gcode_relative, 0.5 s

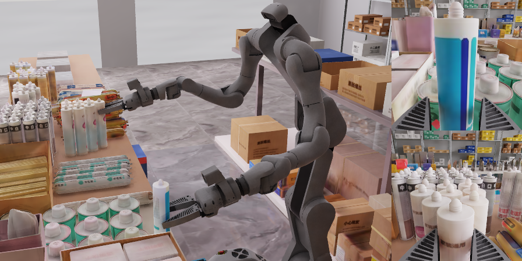R 718 -321 182, 96 -12 -26, -13 -99 0, 46. L 646 569 111, 97 1 -25, 1 -100 0, 69. Base. Camera 915 1751 825, -28 -90 -34, -95 30 0

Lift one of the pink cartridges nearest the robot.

T1 G91 G1 X-7.3 Y3.3 Z17.1 A-0.2 B-0.1 C-0.1 S33.8
T2 G91 G1 X-24.9 Y-0.6 Z17.2 A0.3 B0.0 C0.1 S70.8
